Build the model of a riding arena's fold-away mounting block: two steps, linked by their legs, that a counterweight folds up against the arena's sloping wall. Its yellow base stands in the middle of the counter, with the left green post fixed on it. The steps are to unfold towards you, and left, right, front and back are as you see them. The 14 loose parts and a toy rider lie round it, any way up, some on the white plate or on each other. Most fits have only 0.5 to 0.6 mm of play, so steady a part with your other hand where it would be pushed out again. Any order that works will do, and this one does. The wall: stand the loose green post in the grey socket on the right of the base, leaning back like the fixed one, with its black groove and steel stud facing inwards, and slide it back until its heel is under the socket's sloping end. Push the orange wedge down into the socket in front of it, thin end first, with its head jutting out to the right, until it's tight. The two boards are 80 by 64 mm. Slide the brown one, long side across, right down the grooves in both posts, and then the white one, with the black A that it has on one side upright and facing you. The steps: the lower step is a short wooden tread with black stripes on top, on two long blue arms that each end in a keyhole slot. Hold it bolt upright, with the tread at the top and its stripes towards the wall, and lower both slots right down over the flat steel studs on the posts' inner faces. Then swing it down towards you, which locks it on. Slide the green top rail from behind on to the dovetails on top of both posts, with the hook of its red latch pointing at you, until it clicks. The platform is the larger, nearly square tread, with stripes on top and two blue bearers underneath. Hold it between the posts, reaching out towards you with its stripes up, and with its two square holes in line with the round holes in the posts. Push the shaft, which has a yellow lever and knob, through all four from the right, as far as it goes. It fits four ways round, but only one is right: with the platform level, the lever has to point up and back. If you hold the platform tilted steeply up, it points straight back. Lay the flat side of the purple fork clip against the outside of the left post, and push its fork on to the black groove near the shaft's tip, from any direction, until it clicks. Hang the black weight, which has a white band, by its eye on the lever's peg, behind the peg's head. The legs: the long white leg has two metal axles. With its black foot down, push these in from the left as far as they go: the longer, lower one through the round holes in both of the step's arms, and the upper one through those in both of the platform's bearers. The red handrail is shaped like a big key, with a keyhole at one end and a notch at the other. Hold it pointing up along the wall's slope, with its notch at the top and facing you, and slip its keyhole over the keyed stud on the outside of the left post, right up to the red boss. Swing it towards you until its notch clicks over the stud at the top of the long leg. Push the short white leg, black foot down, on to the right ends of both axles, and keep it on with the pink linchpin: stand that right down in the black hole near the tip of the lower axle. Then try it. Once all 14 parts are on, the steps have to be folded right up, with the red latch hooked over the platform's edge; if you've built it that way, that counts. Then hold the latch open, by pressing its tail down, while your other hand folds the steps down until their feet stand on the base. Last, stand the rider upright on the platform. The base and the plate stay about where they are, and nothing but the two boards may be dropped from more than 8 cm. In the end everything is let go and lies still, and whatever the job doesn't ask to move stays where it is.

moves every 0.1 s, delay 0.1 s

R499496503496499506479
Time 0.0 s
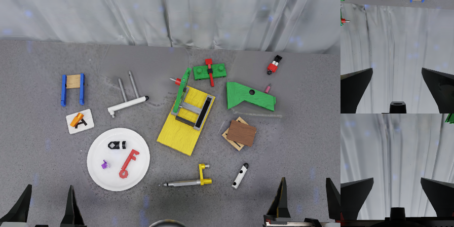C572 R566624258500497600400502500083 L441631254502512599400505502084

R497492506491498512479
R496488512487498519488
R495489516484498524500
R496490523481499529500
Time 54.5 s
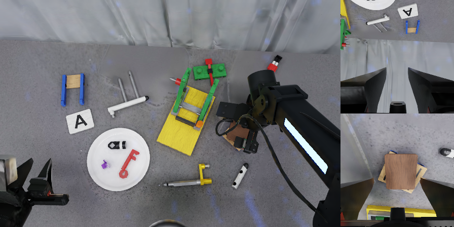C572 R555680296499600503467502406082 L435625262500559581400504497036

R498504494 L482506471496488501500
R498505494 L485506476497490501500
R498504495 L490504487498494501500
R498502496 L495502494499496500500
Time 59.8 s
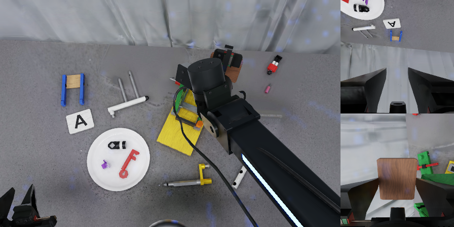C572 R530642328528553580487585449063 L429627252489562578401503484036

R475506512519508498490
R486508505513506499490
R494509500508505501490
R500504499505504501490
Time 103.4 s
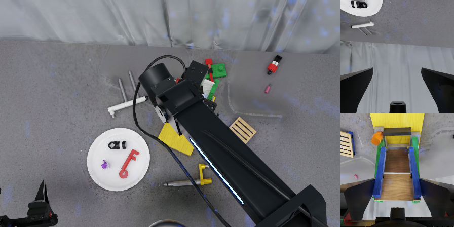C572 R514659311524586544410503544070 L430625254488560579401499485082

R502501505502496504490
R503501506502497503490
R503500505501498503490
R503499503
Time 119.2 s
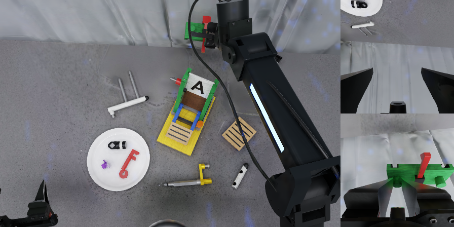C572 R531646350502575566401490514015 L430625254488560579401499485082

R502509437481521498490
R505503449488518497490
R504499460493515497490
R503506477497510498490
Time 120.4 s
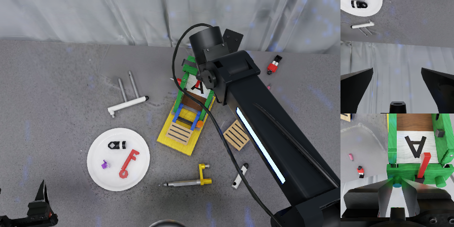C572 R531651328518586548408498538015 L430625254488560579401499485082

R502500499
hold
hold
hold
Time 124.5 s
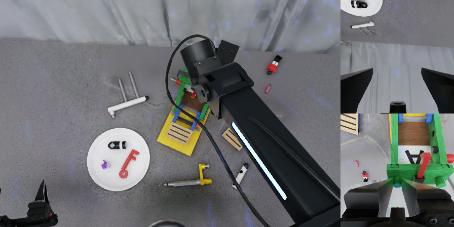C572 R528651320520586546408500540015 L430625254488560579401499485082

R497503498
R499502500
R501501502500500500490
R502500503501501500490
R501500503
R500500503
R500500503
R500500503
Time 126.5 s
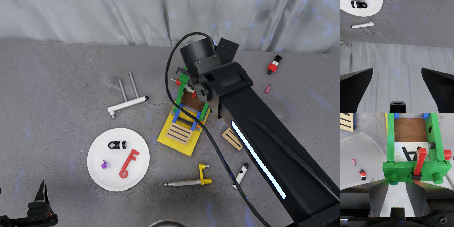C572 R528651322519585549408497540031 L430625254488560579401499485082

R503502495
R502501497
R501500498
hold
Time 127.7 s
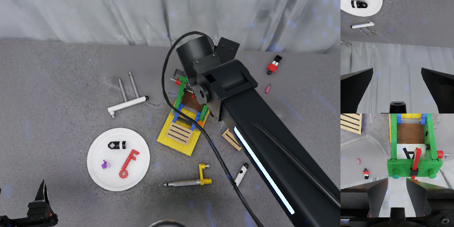C572 R526644317519587546408499539031 L430625254488560579401499485082

hold
hold
hold
R512497496499503503540
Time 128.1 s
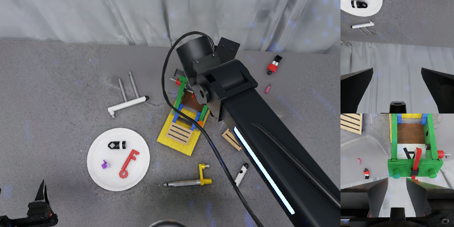C572 R527644317520586547408499540031 L430625254488560579401499485082

R523496491497505506540
R531503487494508509537
R532512484492509510518
R523515486492507509507
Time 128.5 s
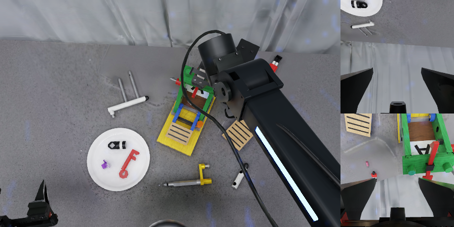C572 R537645313517590539413495548081 L430625254488560579401499485082

R518520487492506508500
R516525487491506508500
R518531486490507508500
R513523491493506506500
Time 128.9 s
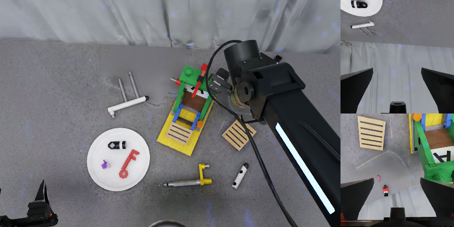C572 R545654308512595527418494556082 L430625254488560579401499485082

R510524491493505505500
R509529491493505506500
R513535488491506506500
R510526491494505505500
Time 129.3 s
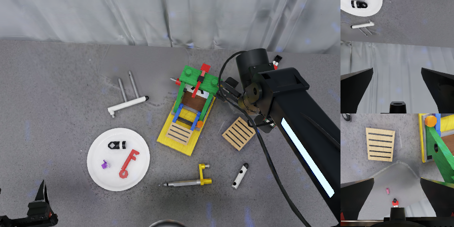C572 R551664304509598517422496563082 L430625254488560579401499485082

R507525491494504505500
R506528491494504505500
R508530489493505505500
R506525491494504504500
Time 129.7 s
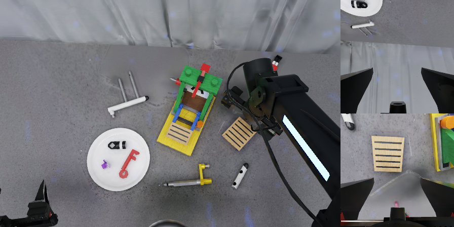C572 R554675301505600508426498567082 L430625254488560579401499485082

R503520494496503503500
R502517494497502503500
R501514494497502503500
R501509497498502502500
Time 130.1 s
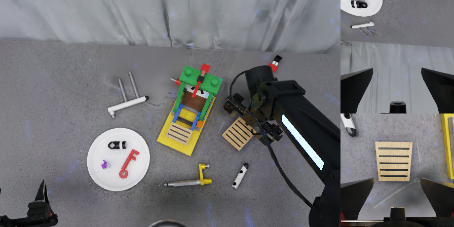C572 R555681299503600504428500570082 L430625254488560579401499485082

R500508498
R499508498
R500509499
R500510499
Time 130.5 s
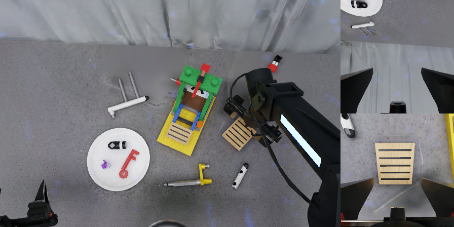C572 R556684299503600503429500570082 L430625254488560579401499485082

R500509499
R499507498
R499504498
R499502498
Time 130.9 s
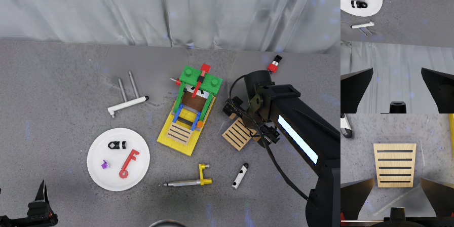C572 R556686299503600503429500570082 L430625254488560579401499485082

R499501498
R499501498
hold
hold
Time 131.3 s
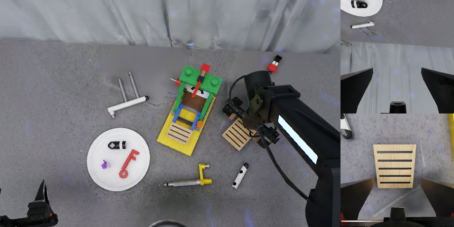C572 R555686299502600503429499570082 L430625254488560579401499485082

hold
R501506498499499501500
R501511497498499502500
R501513497
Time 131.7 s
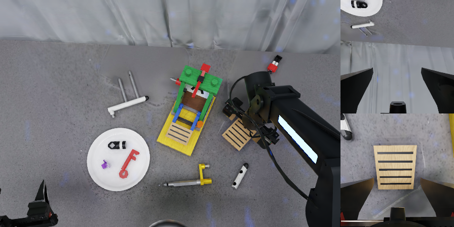C572 R556688298501600501429500570082 L430625254488560579401499485082

R500510498499499501500
R499506500
R499506501
R500507501
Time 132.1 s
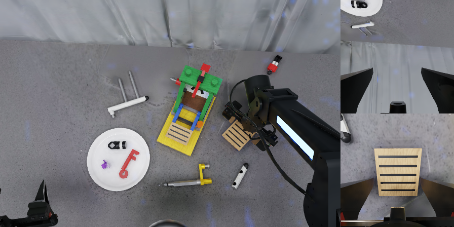C572 R556691297500600500429500570082 L430625254488560579401499485082

R500508500
R500506500
R500503501
hold
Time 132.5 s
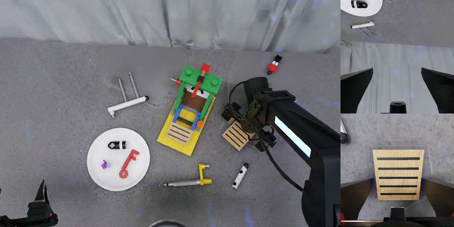C572 R556693297500600500429500570082 L430625254488560579401499485082

hold
hold
R500500501500499501460
R500500501500499501460
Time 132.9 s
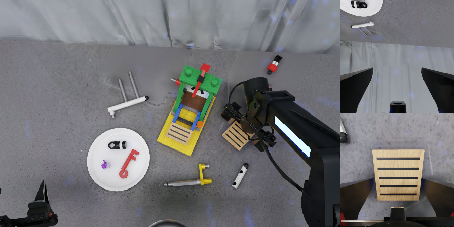C572 R556693297500600500429500570069 L430625254488560579401499485082

R500500500500499500460
R500500500500500500460
R500500500500500500460
hold
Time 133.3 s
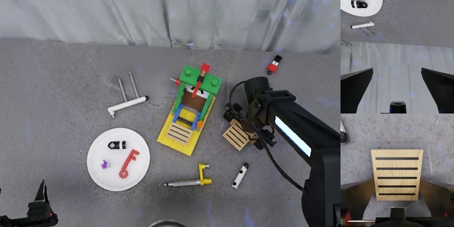C572 R556693297499600500428499570070 L430625254488560579401499485082

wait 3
R500488500 L506501511501504499500
R499475500 L512502523502508499500
R488466496500502503490 L521502535505513498500
R477464492501504506490 L526502541507517499500
R459467484500507511490 L533506546509521499500
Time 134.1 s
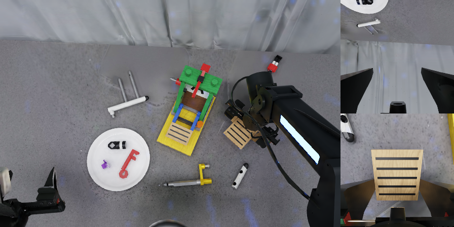C572 R552683296497600502429496571070 L435628265500558581400502498082

R448469481499509514490 L539508549511523499500
R442472481498510516490 L545512546512526498500
R440475482498511517490 L549513543514527498500
R444481484497512516490 L553517533515529498500
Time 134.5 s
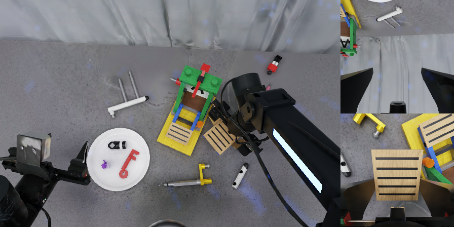C572 R532672289479598501438486577070 L450635282526549583404504528082

R447484488497511516490 L556520526516529499500
R455489492496510515490 L558523513517530499500
R460492494496509513490 L558526504517531498500
R468495497497507510490 L554527490517530498500
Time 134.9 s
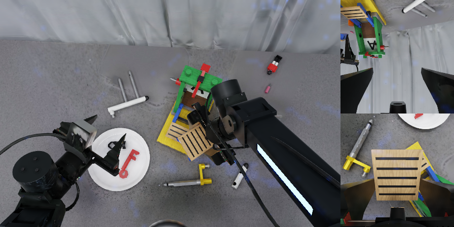C572 R515668285462593500451480584070 L471646289557535574421499561082

R473496498497505509490 L551527481518530498500
R485497499498503506490 L543523474517526498500
R494498499499502503490 L537521470516524498500
R498498500 L529515473513519499500
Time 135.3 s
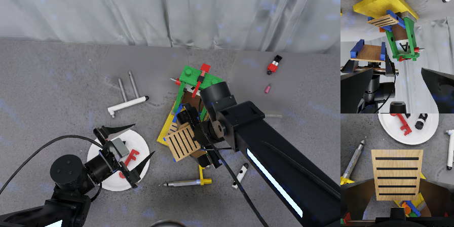C572 R509668284456590499455479587070 L490658280582520554448486584082

R498498500 L524512476510515499500
R498498500 L520508488506509499500
R498498500 L518506498503504500500
R499498500 L511503501
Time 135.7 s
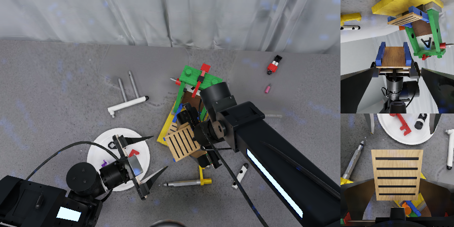C572 R509668284455589500456478587070 L498659277587515546457479588082

L504505500
L500505499
L499505499
L499505498
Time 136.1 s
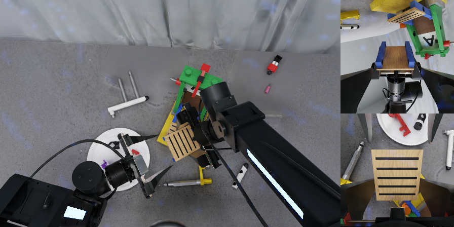C572 R509667284455589500456478587070 L498660277587515546457478588082

L500505498
L500505498
L500503499
hold
hold
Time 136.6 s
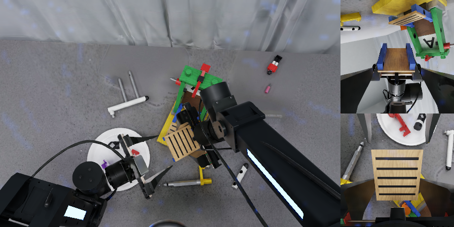C572 R509667284455589500456478587070 L498661276587516546457479588082

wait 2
L505501502
L509501504
L511501505
L509501504
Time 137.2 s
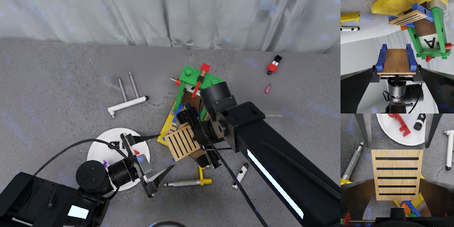C572 R509667284455589500456478587070 L501661278587516546457478588082

L507502503
L506502503
L506501504
L507501504
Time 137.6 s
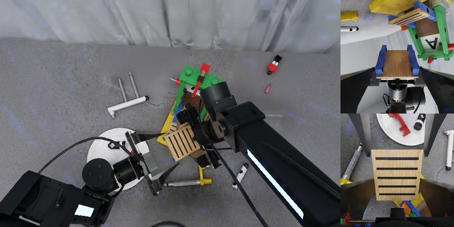C572 R509667284455589500456478587070 L503661279587516547457478588082

L506501503
L503501502
hold
hold
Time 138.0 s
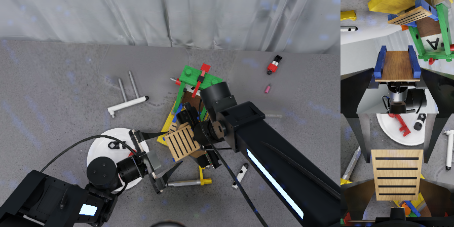C572 R509667284455589500456478587070 L505661279587516546457478588082

hold
L500501501499500500460
L500501500499500500460
L500500500500500500460
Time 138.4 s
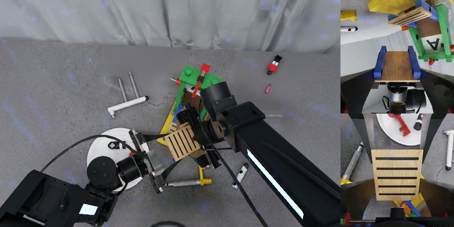C572 R509667284455589500456478587070 L505662280587517546457479588070

L500500500500500500460
L500500500500500500460
hold
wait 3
R500500500500500500514
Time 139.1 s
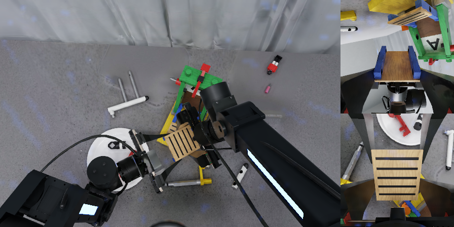C572 R509667284455589500456478587070 L505662280587517546457479588070

R500500500500500500514
R500500500500500500512
hold
hold
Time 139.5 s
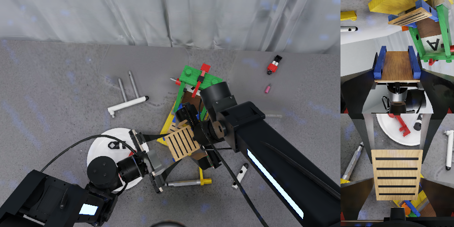C572 R509667284455589500456478587082 L505662280587517546457479588070

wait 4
R506489500
R512477500
R514473499
R513476498
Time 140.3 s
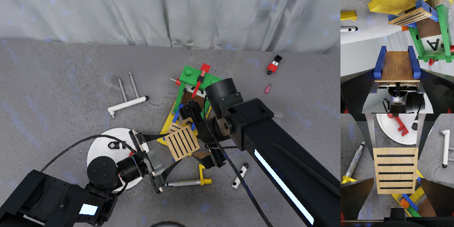C572 R512660285455589501457477587082 L505662280587517546457479588070

R507487496
R503495497
hold
hold
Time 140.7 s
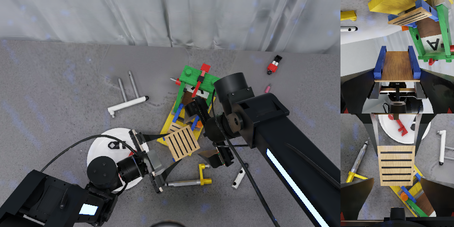C572 R514657284455589500457478588082 L505662280587517546457479588070

hold
hold
hold
R506490500500499500460 L503501507496493500490
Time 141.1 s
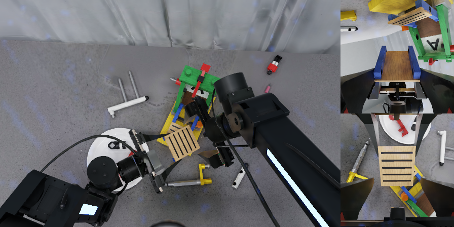C572 R514657284455589500457478587082 L505662280587517546457479588070

R511479500501498500460 L506502515493487500490
R513482505506490502471 L508501523490479499490
R511492508511482503490 L507500526489474498490
R510506509517473504500 L505499525489470497490
